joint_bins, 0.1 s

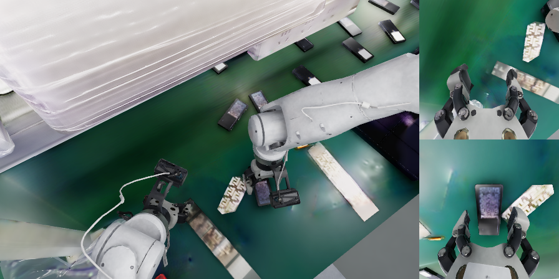R joints 20 -85 -65 -79 -77 -33 -34, 350 -96 28, -32 13 -94, 36 93 1, 88. L joints 60 -50 -54 -104 46 -20 -60, 443 141 101, 36 -44 -82, -82 -57 -6, 77. Camera 294 127 753, 34 -22 -92, -53 -85 0

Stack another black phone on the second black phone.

132 129 128 125 128 127 127 191 128 128 128 128 128 128 128 166
